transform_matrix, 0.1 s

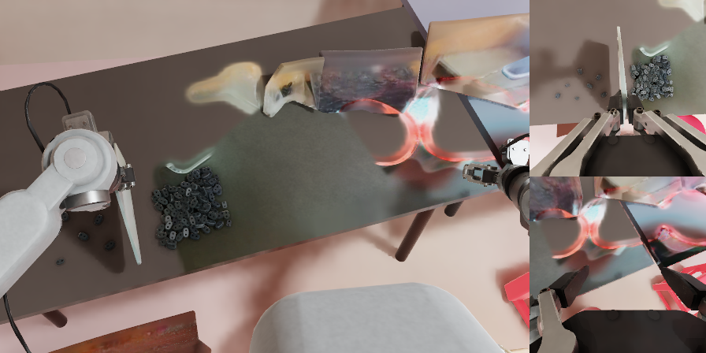R 546 -444 131, 63 -13 -77, -20 -98 1, 100. L 506 308 218, 37 7 -92, 19 -98 0, 5. Camera -8 69 1098, 51 -4 -86, -7 -100 0
right matrix: 0.752 -0.198 0.629 0.546 -0.147 -0.980 -0.133 -0.444 0.643 0.007 -0.766 0.131; gripper: 0.100
left matrix: 0.909 0.186 0.374 0.506 0.171 -0.983 0.073 0.308 0.381 -0.002 -0.925 0.218; gripper: 0.005

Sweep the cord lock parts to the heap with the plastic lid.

right matrix: 0.752 -0.198 0.629 0.546 -0.148 -0.980 -0.132 -0.444 0.643 0.006 -0.766 0.130
left matrix: 0.911 0.178 0.373 0.503 0.120 -0.977 0.173 0.340 0.396 -0.113 -0.911 0.223; gripper: 0.000
